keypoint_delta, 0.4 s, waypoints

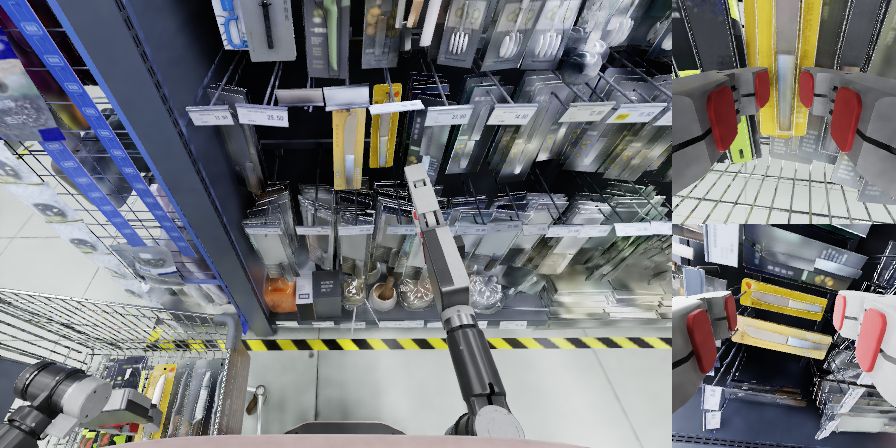R 156 466 464, -5 5 100, 24 97 -3, 106. L -515 966 125, -5 100 -2, 100 5 8, 37. Base. Camera 1461, -2 77 64, 100 2 0

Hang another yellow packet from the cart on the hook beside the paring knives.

R500500500 L503504500500500501491498501
